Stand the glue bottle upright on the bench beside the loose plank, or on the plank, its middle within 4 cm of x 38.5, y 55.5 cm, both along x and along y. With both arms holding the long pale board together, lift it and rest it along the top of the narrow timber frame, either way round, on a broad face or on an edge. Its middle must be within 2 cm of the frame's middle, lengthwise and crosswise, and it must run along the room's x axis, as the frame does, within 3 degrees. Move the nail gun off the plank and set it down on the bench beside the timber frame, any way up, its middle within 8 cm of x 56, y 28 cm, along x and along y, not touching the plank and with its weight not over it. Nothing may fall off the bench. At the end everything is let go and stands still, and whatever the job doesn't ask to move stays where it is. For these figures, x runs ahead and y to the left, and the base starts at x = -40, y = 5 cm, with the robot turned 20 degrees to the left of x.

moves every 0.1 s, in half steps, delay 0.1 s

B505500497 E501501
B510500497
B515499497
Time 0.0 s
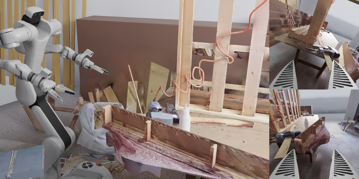C521 R409674671587539469465503406119e265627744 L453671789587536468480466408119e295627831 E500530

B519499497
B521499496
B522498496
B522498496
B522498496
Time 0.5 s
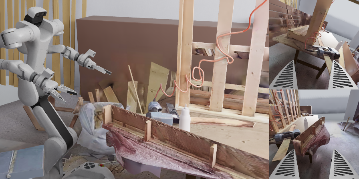C521 R413674669586539469465503406119e269627743 L458671787587536467479466408119e300627830 E500530

B522498496
B522498496
B522497496
B522497496
B522497496
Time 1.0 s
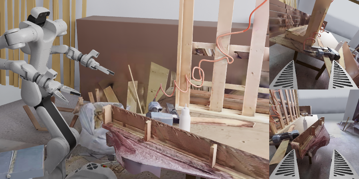C521 R418674666586539468464503407119e275627742 L464671784587536466478466408119e307627828 E500530

B522497496
B522497496
B522497496
B523498496
B523498496
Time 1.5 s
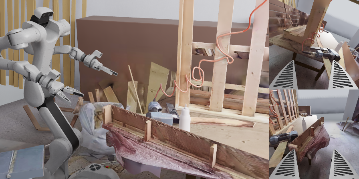C521 R423674663586539467463503407119e281627740 L470671781586536465477466409119e313627826 E500530

B523498496
B522498495
B522497495
B522497496
B522497496
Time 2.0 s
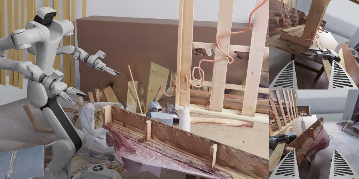C521 R428674660585539466462503408119e287627739 L476671777586536464476466409119e320627825 E500530

B522497496
B522497496
B522498496
B522498496
B523498496
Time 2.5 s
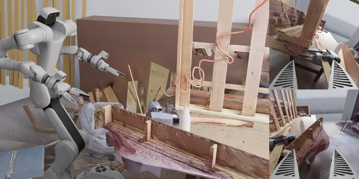C521 R432674657585539465461503408119e292627737 L482671774586536464476466409119e326627823 E500530

B523498496
B523497496
B522497496
B522497495
B522497496
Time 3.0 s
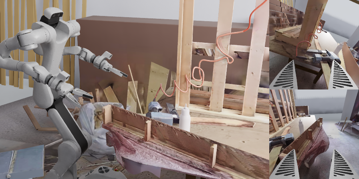C521 R437674654585539464460503408119e298627735 L488671770585536463475466409119e333627821 E500530

B522498496
B522498496
B522498496
B522497496
B523497495
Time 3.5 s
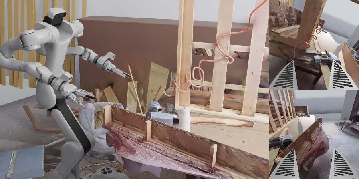C521 R442674651584539464459503409119e303627734 L494671766585536462474466410119e339627819 E500530

B523497495
B523497496
B523498496
B522498496
B522498496
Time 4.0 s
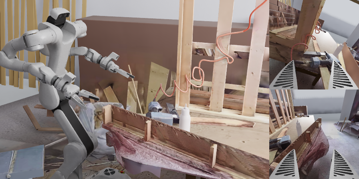C521 R447674647584539463458503409119e309627732 L500671763585536461473466410119e346627816 E500530

B522498496
B522497496
B522497496
B522497496
B522497496
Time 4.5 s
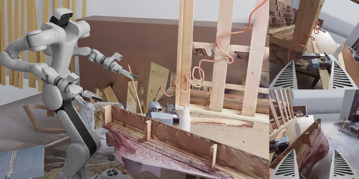C521 R452674644584539462457503410119e315627730 L506671759584536460472466410119e352627814 E500530

B523498496
B523498495
B523498496
B523498496
B522498496
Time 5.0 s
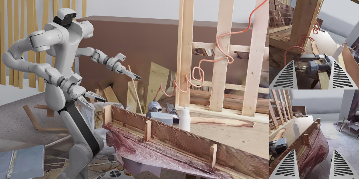C521 R456674641583539461457503410119e320627728 L512671755584536459471466410119e359627812 E500530

B522497496
B522497495
B522497495
B522497496
B522498496
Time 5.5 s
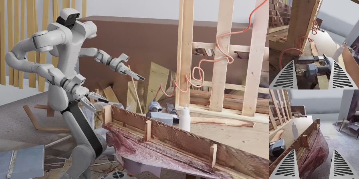C521 R461674638583539460456503410119e326627726 L518671751583536458470466411119e365627810 E500530

B522498496
B522498496
B523498496
B523498496
B523497496
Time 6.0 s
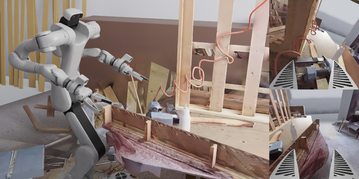C521 R466674634582539459455503411119e331627724 L524671747583536458469466411119e371627807 E500530

B523497496
B522497496
B522498496
B522498495
B522498495
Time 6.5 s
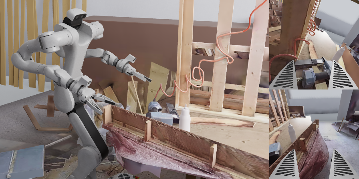C521 R470674631582539459454503411119e337627722 L529671743583536457468466411119e378627805 E500530

B522498496
B522498496
B523497496
B523497496
B523497496
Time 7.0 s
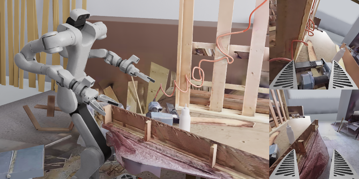C521 R475674628582539458453503412119e342627720 L535671739582536456467466412119e384627802 E500530

B523498496
B522498496
B522498496
B522498496
B522498496
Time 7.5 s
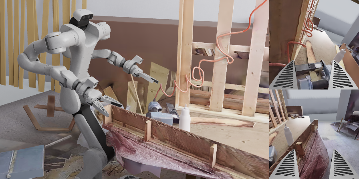C521 R479674624581539457452503412119e348627718 L541671735582536455467466412119e390627800 E500530

B522497496
B523497496
B523497496
B523498496
B523498495
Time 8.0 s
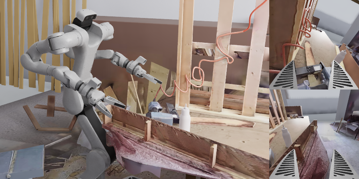C521 R484674620581539456451503413119e353627715 L546671731581536454466466412119e396627797 E500530

B522498495
B522498496
B522498496
B522498496
B522498496
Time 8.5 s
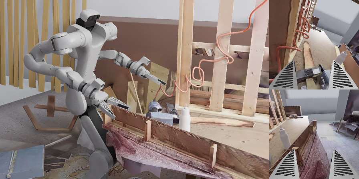C521 R488674617580539455450503413119e359627713 L552671727581536454465466413119e403627794 E500530

B523497496
B523497496
B523497496
B518498497
B512498498
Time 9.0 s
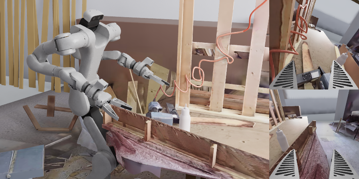C521 R493674613580539454450503414119e364627711 L557671722580536453464466413119e409627791 E500530

B508499499
hold
hold
hold
hold
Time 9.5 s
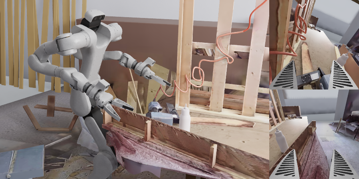C521 R494674612580539454449503414119e366627710 L559671721580536453464466413119e411627791 E500530

hold
R527500515500496500485 L503486498497500495477
R552502530499492503485 L507470496495500491477
R564500535499488503494 L506466494494500490492e510488538
R566496534498488501500 L506464494494500490500e517486550
R567494533497490499500 L505468493494502490500
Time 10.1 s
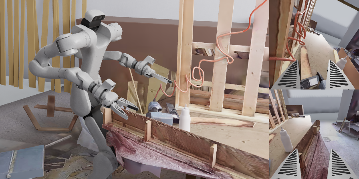C521 R504674618582541459454502411103e368634705 L561665721583530452462466414095e412625794 E500530

R565496532500490500500 L506468494494502490500
R565500532500488500500 L506466494494500490500e518492538
R566498534498488501500 L506464494494500490500e524492546
R565498532497490502500 L504466491495502491500
R564500530498490501500 L506466494494500490500
